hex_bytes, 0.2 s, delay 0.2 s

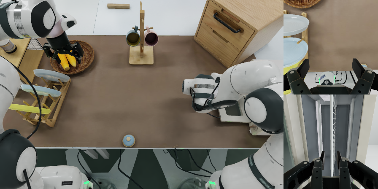R 570 850 489, 99 11 -3, 11 -99 -1, 29. L -314 646 517, 4 100 -8, 100 -4 -1, 88. Camera 949, 1 88 48, 100 -1 0

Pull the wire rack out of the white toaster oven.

7FC80A8647F77FF802AAD800800800800800800000
